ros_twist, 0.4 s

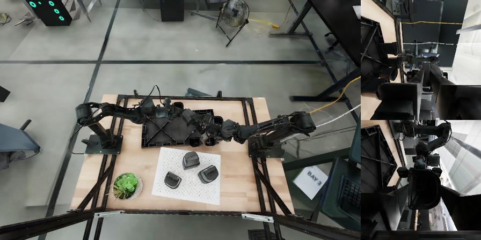R 73 -36 259, 45 89 -5, 2 5 100, 62. L 128 12 243, 2 -100 4, 1 5 100, 11. Camera -257 21 941, 43 1 -90, 2 -100 0

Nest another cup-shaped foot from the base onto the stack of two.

right_twist: {linear: {x: -0.009, y: -0.011, z: 0.001}, angular: {x: 0.00, y: 0.00, z: 0.00}}
right_gripper: {position: 0.079}
left_twist: {linear: {x: 0.006, y: 0.003, z: -0.001}, angular: {x: 0.00, y: -0.01, z: 0.00}}
left_gripper: {position: 0.000}
